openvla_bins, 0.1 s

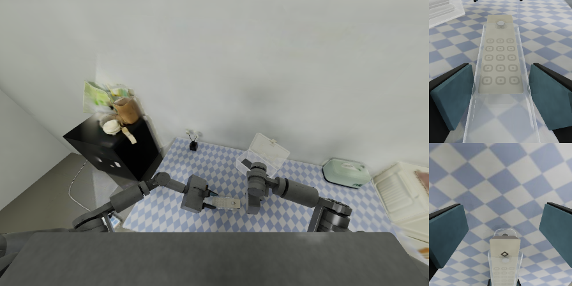R 163 280 690, 6 69 72, -11 72 -68, 75. L -6 286 721, 81 47 35, -13 73 -67, 54. Base. Camera 764, -1 -68 -73

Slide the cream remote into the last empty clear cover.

130 123 123 128 128 128 237 128 122 120 126 140 117 137 128 128 128
